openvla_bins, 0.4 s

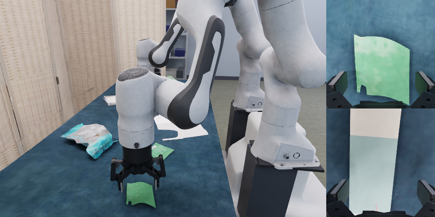R -98 -51 1260, 0 93 36, 26 35 -90, 85. L -68 222 620, -1 92 39, 99 -4 11, 85. Camera 469, 0 -93 -38

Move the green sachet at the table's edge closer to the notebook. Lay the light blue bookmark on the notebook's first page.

123 130 135 130 137 132 254 128 128 128 128 128 128 255
